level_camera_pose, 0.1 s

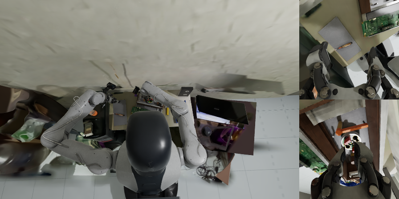R -44 1229 423, -3 100 5, 46 -3 89, 17. L -299 1074 349, 35 91 22, 85 -21 -48, 77. Camera 1280, -1 95 31, 100 2 0
R489807356497600505546497589017 L425768337535591522585479452077

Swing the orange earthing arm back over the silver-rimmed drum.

R489807357496600506531496595018 L425768337535591522585479452078
